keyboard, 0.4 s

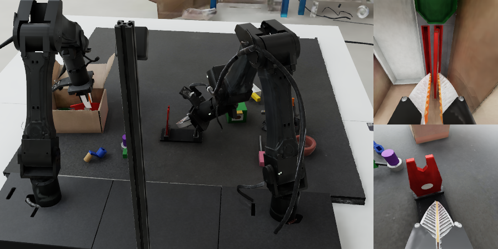R -16 768 1065, -73 63 26, 33 0 94, 0. L -311 762 1165, 14 99 7, -2 -6 100, 11. Camera 813, 0 59 81, 100 0 0

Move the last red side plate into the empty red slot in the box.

L> s1 x1
